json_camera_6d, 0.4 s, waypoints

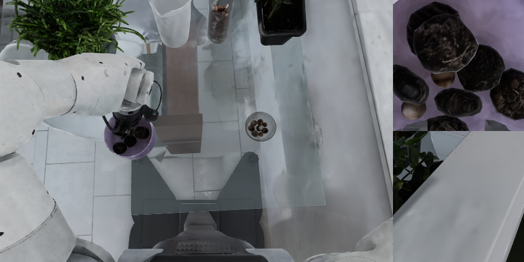R 516 -295 523, -40 -58 71, 87 -49 10, 79. L -216 -20 776, -25 37 90, -23 88 -42, 31. Camera 855, 0 -22 -97
{"right": {"position": [0.516, -0.295, 0.523], "rotation": [-0.288, -0.655, -0.699, 0.869, -0.486, 0.097], "gripper": 0.079}, "left": {"position": [-0.216, -0.020, 0.776], "rotation": [0.942, 0.307, 0.136, -0.226, 0.879, -0.421], "gripper": 0.031}}

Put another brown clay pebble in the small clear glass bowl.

{"right": {"position": [0.516, -0.295, 0.523], "rotation": [-0.288, -0.655, -0.699, 0.869, -0.486, 0.097], "gripper": 0.080}, "left": {"position": [-0.225, -0.020, 0.776], "rotation": [0.942, 0.306, 0.136, -0.225, 0.880, -0.419], "gripper": 0.032}}
